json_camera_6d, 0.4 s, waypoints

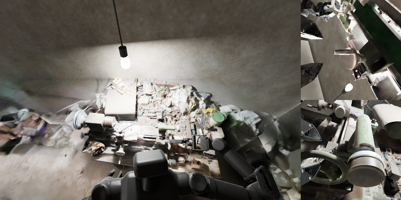R 170 325 977, -77 15 62, 63 31 71, 46. L -233 509 880, 48 -87 11, -75 -48 -46, 51. Camera 1161, -1 -62 -78
{"right": {"position": [0.170, 0.325, 0.977], "rotation": [0.078, -0.940, 0.333, 0.629, 0.306, 0.714], "gripper": 0.046}, "left": {"position": [-0.233, 0.509, 0.880], "rotation": [-0.453, -0.135, 0.881, -0.750, -0.476, -0.459], "gripper": 0.051}}

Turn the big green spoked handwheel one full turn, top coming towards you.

{"right": {"position": [0.167, 0.326, 0.979], "rotation": [0.077, -0.939, 0.334, 0.630, 0.305, 0.714], "gripper": 0.046}, "left": {"position": [-0.233, 0.509, 0.880], "rotation": [-0.453, -0.135, 0.881, -0.750, -0.476, -0.459], "gripper": 0.050}}
